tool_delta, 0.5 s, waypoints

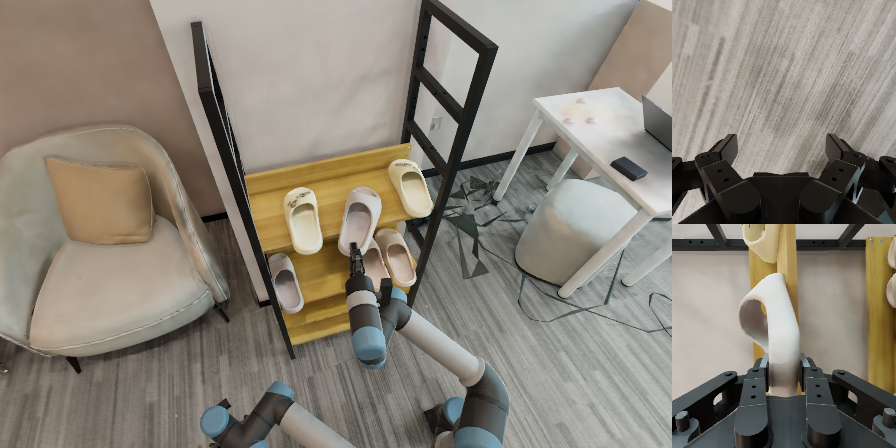R 50 841 578, -9 9 99, 1 100 -9, 25. L -338 1391 194, 0 100 0, 76 0 65, 85. Camera 1714, 0 78 63, 100 0 0

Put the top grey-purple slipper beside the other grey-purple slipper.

R515477470501494499475
